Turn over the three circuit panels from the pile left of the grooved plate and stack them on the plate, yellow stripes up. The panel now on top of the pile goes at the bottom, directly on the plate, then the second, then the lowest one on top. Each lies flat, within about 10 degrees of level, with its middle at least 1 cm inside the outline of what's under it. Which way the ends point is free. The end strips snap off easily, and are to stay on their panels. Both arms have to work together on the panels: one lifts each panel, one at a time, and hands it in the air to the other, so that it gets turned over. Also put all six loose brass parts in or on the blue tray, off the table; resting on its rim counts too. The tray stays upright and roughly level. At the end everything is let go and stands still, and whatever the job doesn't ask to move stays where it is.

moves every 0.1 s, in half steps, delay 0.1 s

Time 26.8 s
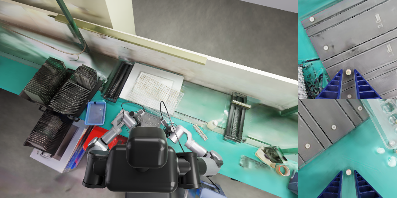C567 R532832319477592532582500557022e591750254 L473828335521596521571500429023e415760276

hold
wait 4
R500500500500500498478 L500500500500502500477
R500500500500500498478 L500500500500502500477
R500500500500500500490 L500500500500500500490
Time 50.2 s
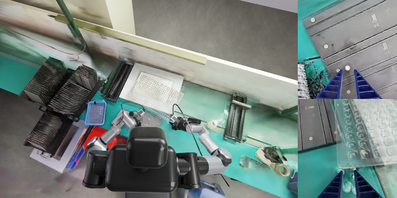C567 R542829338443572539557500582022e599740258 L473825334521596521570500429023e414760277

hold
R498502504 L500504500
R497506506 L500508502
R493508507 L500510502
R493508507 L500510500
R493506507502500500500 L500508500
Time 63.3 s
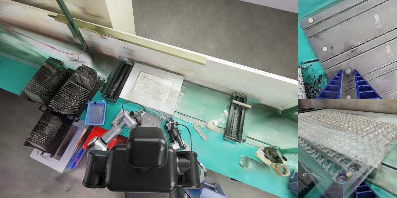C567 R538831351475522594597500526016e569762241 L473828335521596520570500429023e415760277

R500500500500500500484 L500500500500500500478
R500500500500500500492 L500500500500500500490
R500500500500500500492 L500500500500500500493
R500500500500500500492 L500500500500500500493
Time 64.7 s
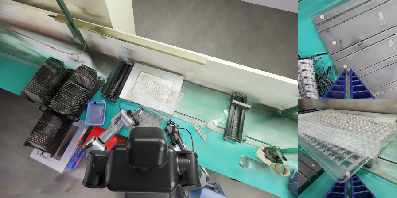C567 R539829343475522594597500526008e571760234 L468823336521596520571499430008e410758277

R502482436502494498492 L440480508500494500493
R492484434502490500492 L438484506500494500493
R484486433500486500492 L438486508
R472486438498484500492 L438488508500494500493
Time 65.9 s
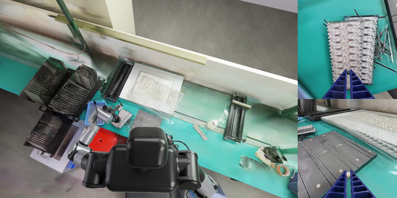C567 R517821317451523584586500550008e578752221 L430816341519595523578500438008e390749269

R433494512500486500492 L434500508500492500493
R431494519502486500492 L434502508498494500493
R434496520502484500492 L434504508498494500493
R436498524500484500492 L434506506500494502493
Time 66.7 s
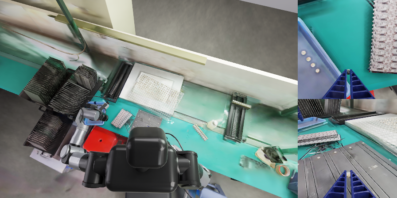C567 R490820325434522572574500567008e573760236 L404818345516596525583500444008e384743266

R441506532502486498492 L438518508498494500493
R465504517502492500492 L462510506
R471508515500492500492 L470514503500496500493
R467512517500490500492 L470518505502496498493
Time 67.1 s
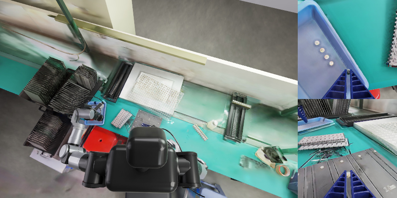C567 R481822330429522566568499573008e570762246 L394821346515596524585500447008e383742267

R464506522500492500492 L468520503
R479506510 L482512502
R485508507500496500492 L490512503
R487514507 L494516505500498500493
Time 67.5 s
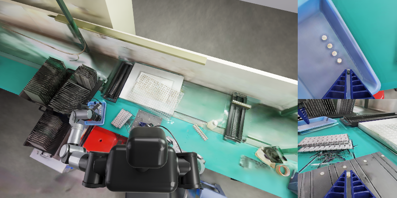C567 R475823333426522563564500576008e568763253 L389825346515596525585500448008e383742267

R487512509 L494516501
R490512505500498500492 L494514501
R492508505 L494512501
R492508505 L496510500
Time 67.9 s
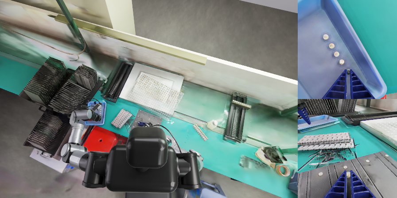C567 R473826334425522562563499577008e566764257 L387828347515596525586500449008e384743268

R490506505500498500492 L496510500
R492508505 L498510500
R492504505 L498508500
R496502500
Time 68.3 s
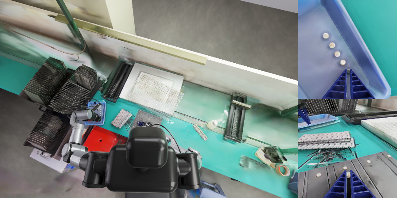C567 R472827335424522561562499578008e564764259 L387830346515596525586500449008e385744269

hold
hold
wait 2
R498500500500498500515 L502500500500498500516
R498500500500498500515 L502500500500498500516
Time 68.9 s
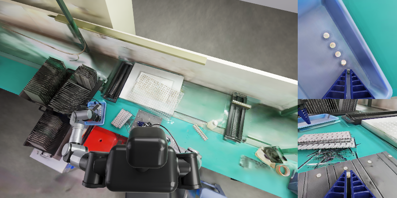C567 R471827335424522561562499578009e564764259 L386830347515596525586500449009e385744269

R502500502500500500512 L500500500500500500512
hold
hold
hold
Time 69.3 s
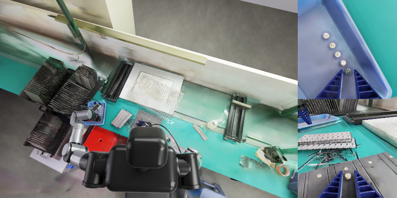C567 R471827335423522560562499579022e564764260 L387830347515596525586500449022e385744269

hold
R504490500 L506480499
R506478499 L512460499
R512468499495500494500 L528452497500504500500
R518464500491500489500 L546456494500506500500
R522458502491502487500 L556464493500508500500
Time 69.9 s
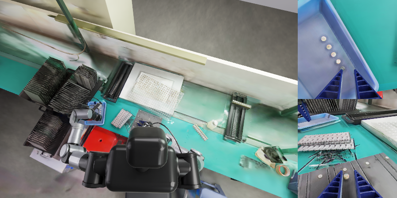C567 R474823335424527560562500578022e568763257 L391823346516596525586499449022e383742267

R522458502489502485500 L557472491500508502500
R526462502489502485500 L561478490500506502500
R528462503491502487500 L565482490502506500500
R532466503489502485500 L567488490500508500500
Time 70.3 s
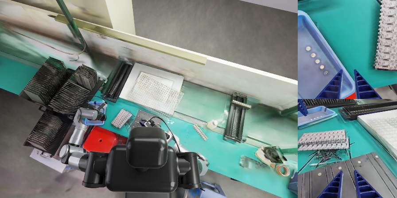C567 R478817335428539558563500578022e573761252 L402818345516596524584500446022e383742266

R533468505489500485500 L565490488500508500500
R533468505491500485500 L568490492500506500500
R535470505489502485500 L567492490500506500500
R535468505489502485500 L569494491502508500500
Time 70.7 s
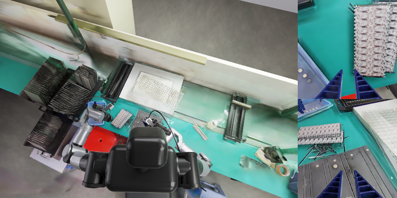C567 R486811335435554553564500577022e577759252 L417815342517596523581499442022e386745267

R535470507491500485500 L568496492500506500500
R535470507491500485500 L567498490500506500500
R535472505489502485500 L566498492502506500500
R535472505493500489500 L567500490500506500500
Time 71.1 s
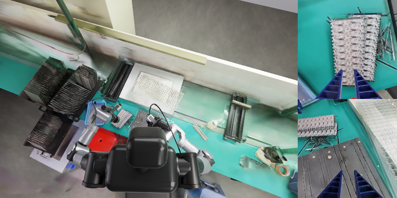C567 R494806335443566548565500576022e581757257 L431815340518596523579500438022e390749269

R537474507495500490500 L568502492500506500500
R539476506497500494500 L568502492500508500500
R537474507 L567504490500506500500
R539478506 L568506492500506500500
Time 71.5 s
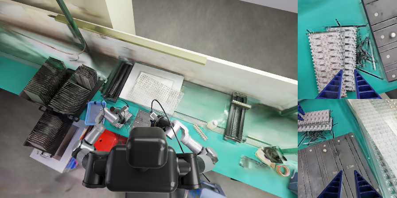C567 R502801336446571546565500576022e586753261 L445816338519596522576499435022e396752272

R539480504 L567508490500506500500
R539480504 L563512490500506500500
R539480504 L563514490500506500500
R524488504 L536508495
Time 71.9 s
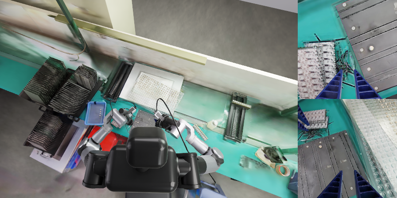C567 R510797336446571546565500576022e592748260 L459818336521596521573499432022e404756275

R520490502 L530510495500502502500
R522488500 L532514495500502502500
R524488504 L539514492
R514492503 L520508498
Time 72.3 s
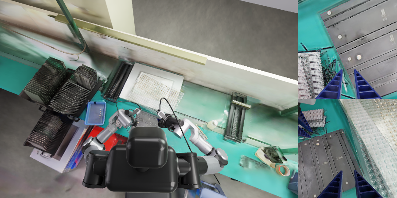C567 R515795337446571546565500576022e596744259 L466820335521596521572500430022e409758277

R512494503 L514510499500502500500
R512494501 L512514501
R514494501 L514514499
R510494501 L510512499
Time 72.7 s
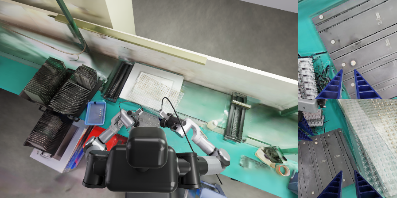C567 R517794337446571546565500576022e598742258 L470822335521596520571499430022e411759277

R508496501 L508510499
R506496501 L506508499
R506496501 L506508499
R506496501 L508508499500502500500
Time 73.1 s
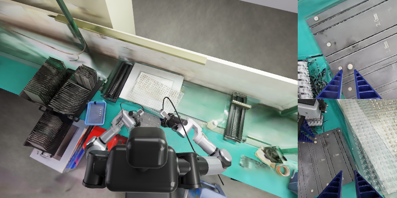C567 R519793337446571546565500576022e599740258 L472824334521596520571499429022e413759277

R506496501 L506506499
R504498500 L502504500
L502502500
hold
